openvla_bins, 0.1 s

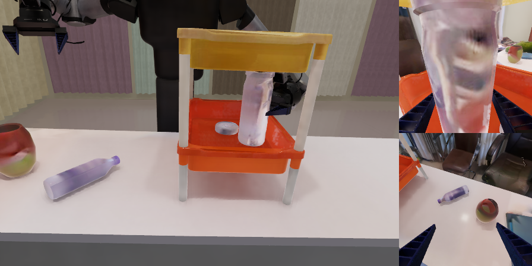R -486 -248 731, 32 86 -39, -90 15 -41, 103. L 172 -73 746, -71 25 -66, -70 -31 64, 85. Camera 412, 4 -92 -40

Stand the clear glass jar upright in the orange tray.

128 128 128 128 128 128 255 128 128 128 128 128 128 109
